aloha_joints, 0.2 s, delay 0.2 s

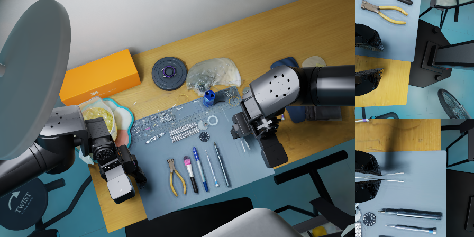R joints -111 -38 138 -107 23 -28 45, 363 -183 39, -1 0 -100, -16 99 0, 10. L joints -90 51 -118 -106 5 -24 -69, 263 150 58, -43 -12 -89, -26 97 -1, 32. Camera 194 39 960, 26 -5 -96, -19 -98 0
[-1.578, 0.887, -2.054, -1.853, 0.091, -0.413, -1.205, 0.34, -1.934, -0.664, 2.414, -1.860, 0.403, -0.495, 0.780, 0.10]

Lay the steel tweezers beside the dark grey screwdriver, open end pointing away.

[-1.578, 0.887, -2.054, -1.853, 0.091, -0.413, -1.205, 0.34, -1.944, -0.668, 2.410, -1.868, 0.399, -0.492, 0.783, 0.00]
